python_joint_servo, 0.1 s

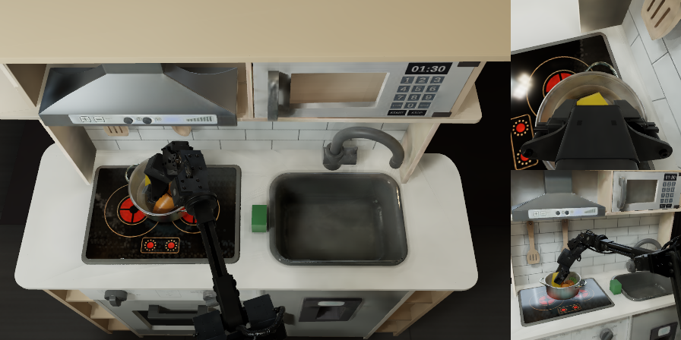R joints 14 22 -18 26 64 -64, 416 170 60, 26 49 -83, 93 -35 8, 38. Camera 0 2 869, 46 -1 -89, -6 -100 -2
arm.servo_j([0.248, 0.389, -0.306, 0.458, 1.119, -1.118])
arm.gripper.move(0.038)

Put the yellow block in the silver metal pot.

arm.servo_j([0.258, 0.409, -0.319, 0.454, 1.124, -1.113])
arm.gripper.move(0.000)
